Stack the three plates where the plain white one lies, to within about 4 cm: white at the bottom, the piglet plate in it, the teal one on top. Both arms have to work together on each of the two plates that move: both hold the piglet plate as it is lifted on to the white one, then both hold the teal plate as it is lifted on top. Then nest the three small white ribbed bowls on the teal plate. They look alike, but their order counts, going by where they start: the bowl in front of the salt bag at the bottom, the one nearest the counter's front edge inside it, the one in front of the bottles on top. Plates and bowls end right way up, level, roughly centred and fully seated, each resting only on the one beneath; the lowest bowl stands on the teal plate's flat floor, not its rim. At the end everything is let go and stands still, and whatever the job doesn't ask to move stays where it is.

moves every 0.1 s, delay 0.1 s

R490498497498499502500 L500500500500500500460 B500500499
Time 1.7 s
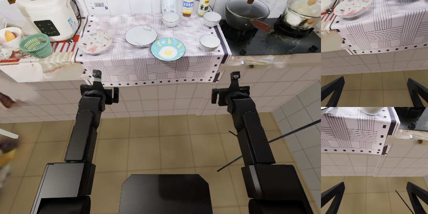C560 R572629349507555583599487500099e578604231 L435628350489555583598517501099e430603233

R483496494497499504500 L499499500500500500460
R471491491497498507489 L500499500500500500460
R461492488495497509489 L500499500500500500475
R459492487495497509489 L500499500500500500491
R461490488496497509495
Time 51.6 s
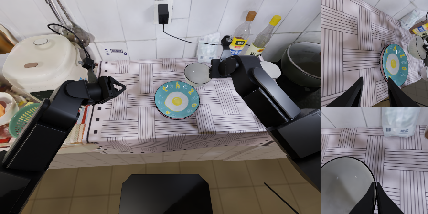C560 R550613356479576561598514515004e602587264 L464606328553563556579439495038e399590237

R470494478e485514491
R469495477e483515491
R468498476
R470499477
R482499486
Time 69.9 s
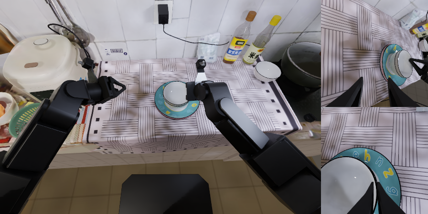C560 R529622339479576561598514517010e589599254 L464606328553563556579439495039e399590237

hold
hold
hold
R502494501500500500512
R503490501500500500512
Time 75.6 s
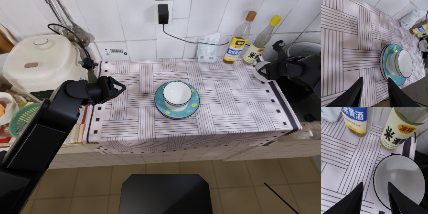C560 R617624368490575565593484534039e624566263 L464606328553563556579439495039e399590237

R497511503
R493509508
R490510510
R488511507
R489511506
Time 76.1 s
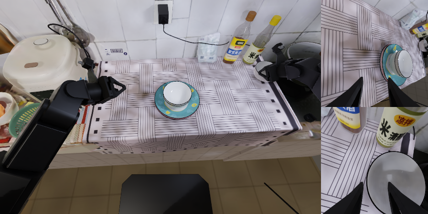C560 R619628370491576565593483533039e623565266 L464606328553563556579439495039e399590237

R490509506
R489509507
R489507506
R490506503
R491504502
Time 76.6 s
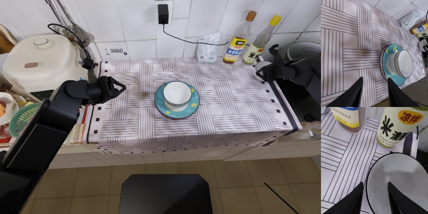C560 R619631371491576564593483533039e621566269 L464606328553563556579439495039e399590237

R490503502
R490503502
R491502502
R495501501
hold
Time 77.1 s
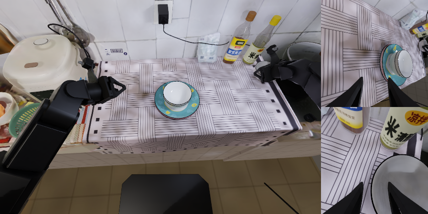C560 R617631372490576564593484533039e620566269 L464606328553563556579439495039e399590237

hold
hold
R498500500500500500487
R496501499500500500487
R495500499500499500468
R495501499500499500475
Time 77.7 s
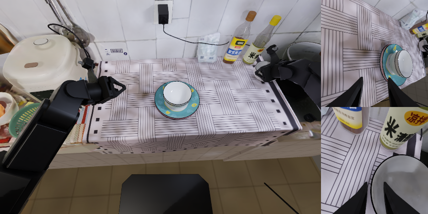C560 R617631372490576564593484533018e620566269 L464606328553563556579439495039e399590237

R496500500501500500489
R497501499
R497501498
R497501498
R497494498
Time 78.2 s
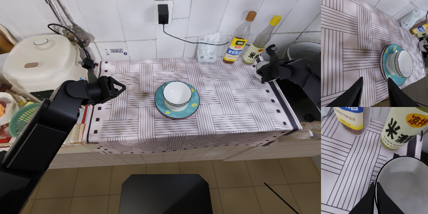C560 R616631372490576565593484533004e620567269 L464606328553563556579439495039e399590237

R497488498
R492479497
R491471497
R487465495
R484464494503500500497
